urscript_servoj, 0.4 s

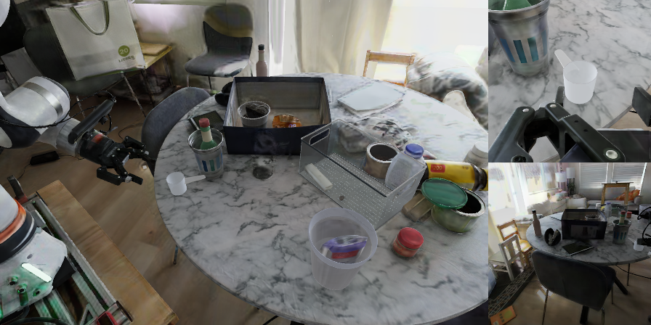R joints 14 9 25 -164 -80 112 -6, 309 -6 76, 45 -77 -45, -87 -49 -2, 72. Camera 115 -583 577, 51 54 -67, 68 -73 -7
servoj([0.2370, 0.1591, 0.4293, -2.8642, -1.3981, 1.9514, -0.0986])
rq_move(47)

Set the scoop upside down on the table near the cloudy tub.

servoj([0.2543, 0.2327, 0.4347, -2.8177, -1.4167, 1.8955, -0.1014])
rq_move(49)
